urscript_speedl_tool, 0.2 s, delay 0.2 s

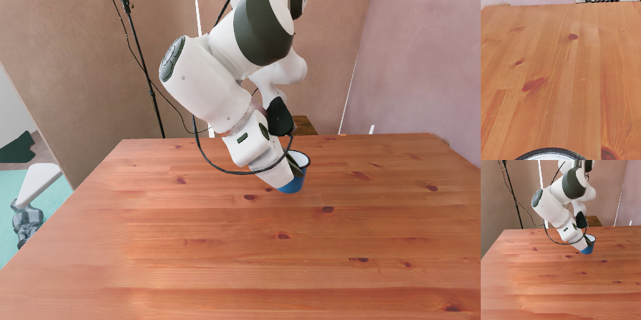R 121 306 403, 64 75 17, 11 13 -99, 9. Camera 413, -2 55 83, 100 4 0

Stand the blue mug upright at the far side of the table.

speedl(in_tool([0.034, 0.132, -0.011, -0.44, -0.06, 0.51]), a=5)
rq_move(255)
